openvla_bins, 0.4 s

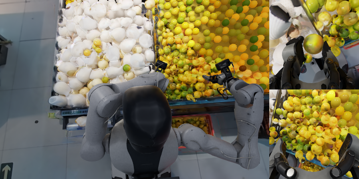R 459 -110 919, -35 -54 76, 90 -43 10, 121. L 147 -68 1041, 11 -13 99, 91 40 -4, 37. Camera 1172, -1 -29 -96

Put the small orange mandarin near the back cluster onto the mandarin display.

128 128 128 128 128 128 255 210 131 147 146 155 174 43
